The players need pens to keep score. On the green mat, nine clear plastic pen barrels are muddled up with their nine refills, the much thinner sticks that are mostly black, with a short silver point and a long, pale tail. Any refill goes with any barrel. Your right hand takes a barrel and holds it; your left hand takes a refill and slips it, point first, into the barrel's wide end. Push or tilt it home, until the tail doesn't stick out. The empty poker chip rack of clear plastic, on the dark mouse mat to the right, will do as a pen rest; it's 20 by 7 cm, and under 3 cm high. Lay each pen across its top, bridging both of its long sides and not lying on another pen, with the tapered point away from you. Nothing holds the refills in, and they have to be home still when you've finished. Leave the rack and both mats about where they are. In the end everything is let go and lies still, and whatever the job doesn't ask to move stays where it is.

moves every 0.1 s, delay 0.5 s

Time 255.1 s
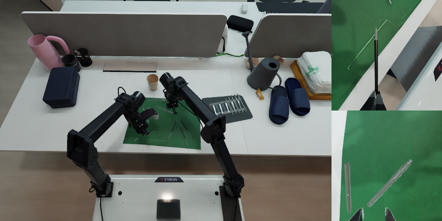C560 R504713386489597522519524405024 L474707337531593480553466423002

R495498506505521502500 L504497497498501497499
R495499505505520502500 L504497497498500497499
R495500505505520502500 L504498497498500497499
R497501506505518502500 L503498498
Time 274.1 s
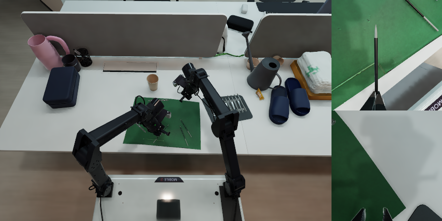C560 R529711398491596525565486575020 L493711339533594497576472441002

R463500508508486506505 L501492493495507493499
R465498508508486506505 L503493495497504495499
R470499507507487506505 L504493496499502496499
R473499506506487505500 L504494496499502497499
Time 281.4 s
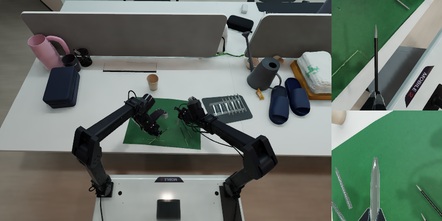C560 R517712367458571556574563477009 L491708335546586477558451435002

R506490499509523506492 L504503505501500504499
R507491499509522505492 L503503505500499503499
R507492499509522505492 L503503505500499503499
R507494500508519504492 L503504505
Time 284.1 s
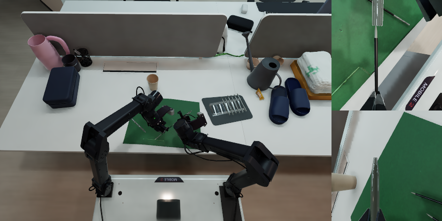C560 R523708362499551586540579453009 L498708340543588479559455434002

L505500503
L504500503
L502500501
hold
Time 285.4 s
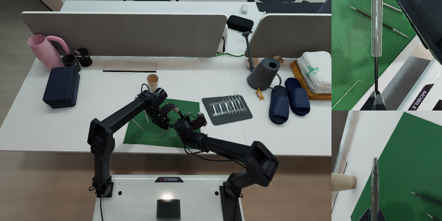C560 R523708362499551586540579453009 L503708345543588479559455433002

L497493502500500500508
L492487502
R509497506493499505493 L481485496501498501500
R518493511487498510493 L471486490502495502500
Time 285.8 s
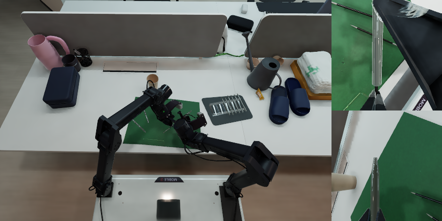C560 R523708362499551586540579453009 L508708349543588479559455433004

R523494512483497513493 L469487483504490503500
R521500509481495514493 L472491481505486503500
R520504508480493514493 L495502485506483504500
R520503508481493514493 L518510489506483504500
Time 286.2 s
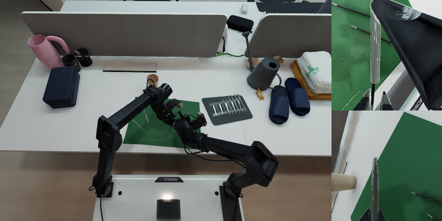C560 R524708363499552585539579453009 L507706349542588478560455434013

R520503507481492513493 L532515494506483504500
R520504507481492513493 L533515499505482504500
R520506506481491514493 L533515503505481504500
R519506505481491514493 L533518503504481505500
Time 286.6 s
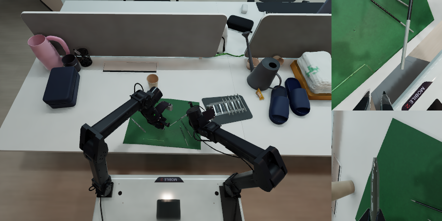C560 R532705368491565576529574440008 L496702343540590485568459439013

R519505505481491514493 L531515504504481505500
R519505505481491514493 L529513505504481505500
R520505505485487509493 L524512505504481505505
R520504504489483504493 L521511504503481506505
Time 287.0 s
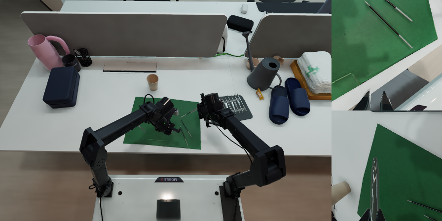C560 R543705373474578556520562424008 L506708338535594500583469453013

R518503503496480498493 L515509504503481506500
R516503502500479494493 L510507503502481507500
R515502503503478492493 L505506503502481507500
R518503504504479490493 L503505503501482507500
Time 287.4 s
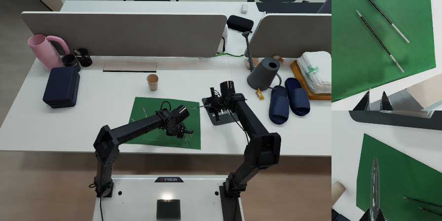C560 R552706378458584536518546413008 L518714339526596510593478471014

R519505504505480489493 L502504502501483507500
R519505505505480489493 L502504502501483507500
R519506506505480490493 L501504501500483508500
R518507505506480490493 L500505501500483508500
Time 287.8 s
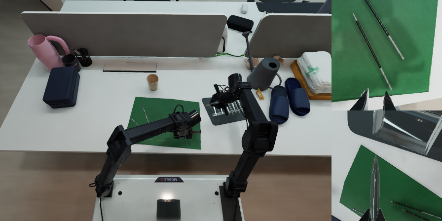C560 R560707381456587523538541417008 L524718339515597517599486491018

R518508504506481490493 L498505501500485507500
R516507505507481490493 L497505500500486507500
R514508506508481490493 L497503501500491505500
R513508507509481490493 L496501500501496503500
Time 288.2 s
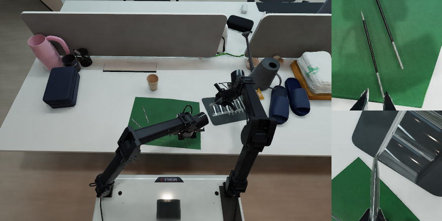C560 R568708384464591520562539432008 L527720340504598520599494512018

R511510505509482490493 L496499501
R509509504510482490493 L498499502
R507507504511482490493 L499497502
R506506505513482490493 L499497502
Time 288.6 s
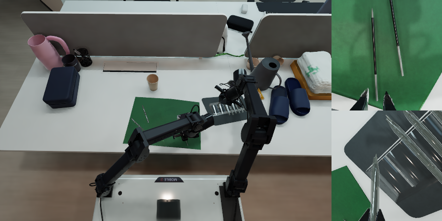C560 R574710386473594520581534452008 L528722340493598518596501529018

R504509505513482491493 L499497502
R502512505513483491493 L499498501
R501511505513485492493
R500508504512486493493
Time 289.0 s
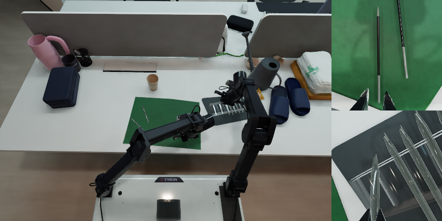C560 R579715388481595525593526474008 L527723340491598517595503531018

R500505505512487494493
R499504505512487495493
R499502504512488495493
R499501504512488495493
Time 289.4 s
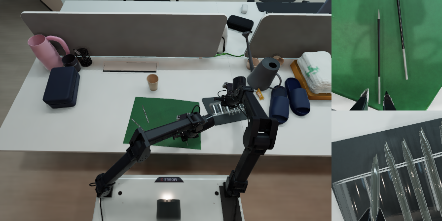C560 R581719388487593535599516496008 L527722340491598519595503531018

R499501504509491497493
R499502504507494499493
R498504503504496501493
R498504502502497502493
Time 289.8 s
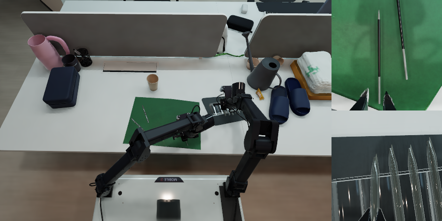C560 R581723388488589545599507512008 L527722340491598519595503531018

R497503501501498502493
R497503500501498502493
R497503500500498502493
R497502500500498502493
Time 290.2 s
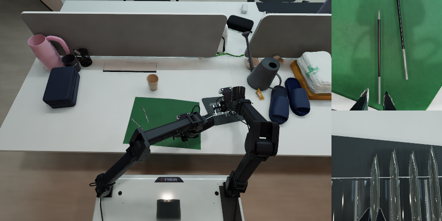C560 R582724389489585552598500521008 L527722340491598519595503531018

R496502500500498503493
R496502500500499503493
R497502499
R498502499
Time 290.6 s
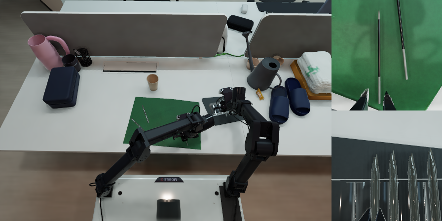C560 R582725390489584553598499522008 L527722340491598519595503531018

R499502499
R499502499
R499502499
hold
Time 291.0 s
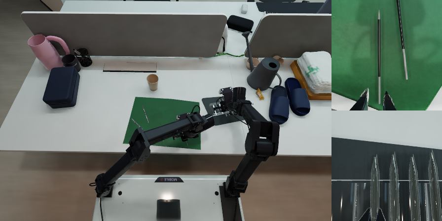C560 R582725390487584553597500522008 L527722340491598519595503531018

hold
hold
hold
L499509506
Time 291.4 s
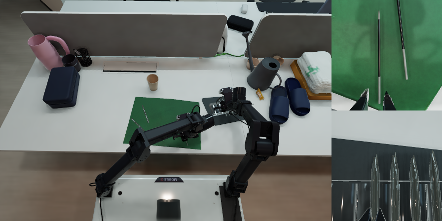C560 R582725390487583554597501523008 L527722340491598519595503531018

L497519512
R499501499499500500514 L497523512
R499501499499500500505 L498522510
R500495499 L500519506
R502484502 L501517503
R502473504 L500515501
R502466504503500499500 L499514501
R489469502 L500511501
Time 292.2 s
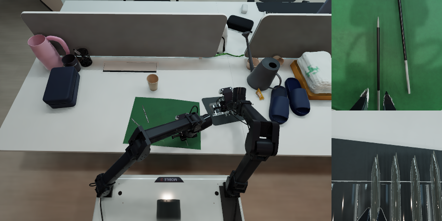C560 R582725390486584553597502523013 L526727343491598519595503531018

R477474499 L500508501
R468481498501500498500 L499506500499500501492
R469483498 L499505500499500501492
R470486499501501498500 L499505500499500501486
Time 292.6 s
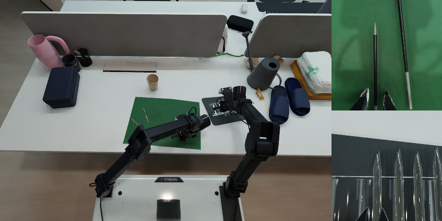C560 R581722389485585551597503523013 L526731344492598520595502531018

R470487499 L499504500499500501491
R471488499 L489492498499502501500
R472488499501501499500 L480480498499503500500
R482488502 L481478497499503500500
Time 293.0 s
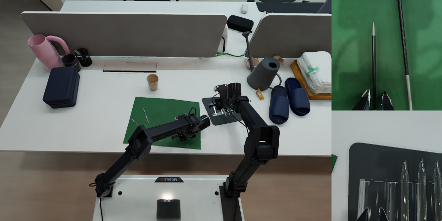C560 R573716388484585550597503525013 L526732344492598520595502531015

R481489502 L482475501501505496499
R475492500 L476478499501508495499
R468492499501501498500 L473478498501510493499
R468492500 L474478500502511492499
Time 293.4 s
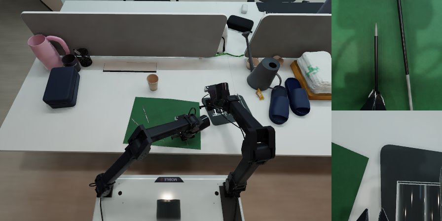C560 R560715385485586548596502526013 L526732344492598520595501530002

R470492500501502498505 L474480500502511492499
R469492499501501499505 L473482500501511493499
R468493499501501499500 L473483500501511493499
R469493500 L473484499501512493499
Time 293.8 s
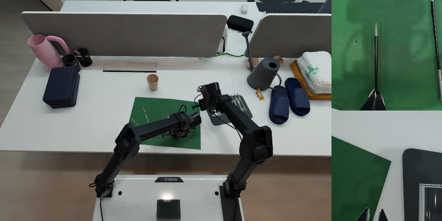C560 R548713384484587547596502527013 L513725343494598519597502523002

R469493500501502498500 L473485499501512493499
R469493500 L472485499501512493499
R468494499501501499500 L472485499500511493499
R469494499 L472486499500512494499
